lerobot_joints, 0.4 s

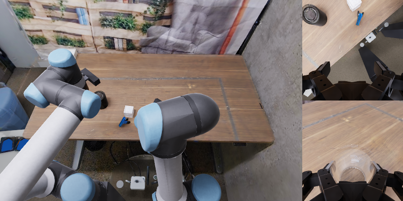R joints -162 -68 142 -195 -131 46, 438 -135 92, 58 -50 -64, -64 -76 1, 66. L joints -203 -117 117 -90 -91 19, 328 251 313, 0 -2 -100, -67 -74 1, 85. Camera -125 -35 1010, 57 0 -82, 0 -100 0
{"right_j1.pos": -161.7, "right_j2.pos": -68.5, "right_j3.pos": 141.8, "right_j4.pos": -195.2, "right_j5.pos": -130.7, "right_j6.pos": 46.0, "right_grip.pos": 78, "left_j1.pos": -203.2, "left_j2.pos": -117.1, "left_j3.pos": 116.6, "left_j4.pos": -90.1, "left_j5.pos": -91.0, "left_j6.pos": 18.8, "left_grip.pos": 100}

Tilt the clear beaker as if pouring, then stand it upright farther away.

{"right_j1.pos": -161.9, "right_j2.pos": -72.8, "right_j3.pos": 140.9, "right_j4.pos": -190.5, "right_j5.pos": -130.6, "right_j6.pos": 45.8, "right_grip.pos": 31, "left_j1.pos": -203.2, "left_j2.pos": -117.1, "left_j3.pos": 116.6, "left_j4.pos": -90.1, "left_j5.pos": -91.0, "left_j6.pos": 18.8, "left_grip.pos": 100}
